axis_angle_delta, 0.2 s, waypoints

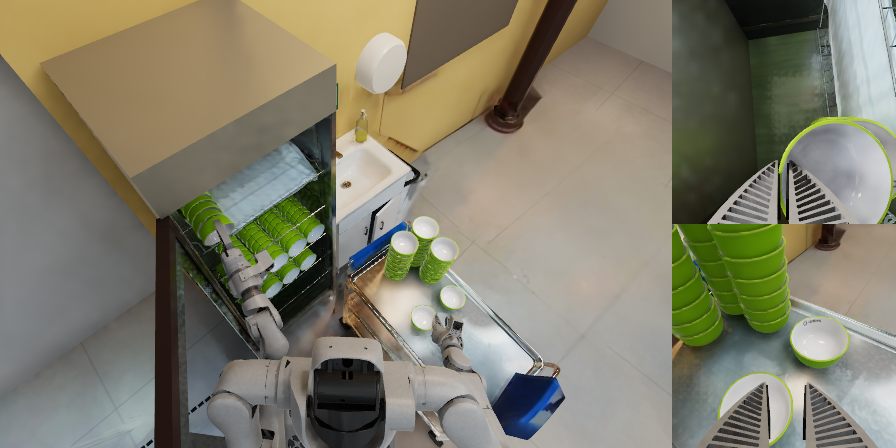R 349 -392 151, 70 -11 -71, -24 -97 -9, 34. L 450 391 650, 84 53 9, 2 14 -99, 7. Camera -117 15 1568, 54 2 -84, 4 -100 0

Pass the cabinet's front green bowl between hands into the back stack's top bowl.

right position: 0.0 0.0 0.0; gripper: 3.6
left position: 0.0 0.0 0.2; rotation: 0.08 -1.00 0.03 0.4; gripper: 0.0
